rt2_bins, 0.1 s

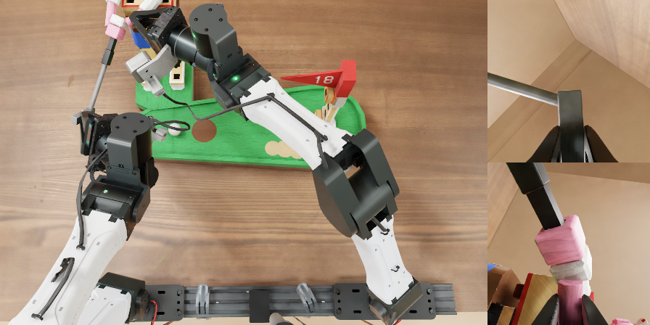R 486 212 271, 53 84 -10, -2 13 99, 15. L 323 310 209, 68 65 -32, -65 34 -68, 17. Camera 32 22 907, 28 1 -96, -1 -100 -1

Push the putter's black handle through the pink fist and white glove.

0 128 128 128 128 128 127 232 130 127 129 128 128 128 219
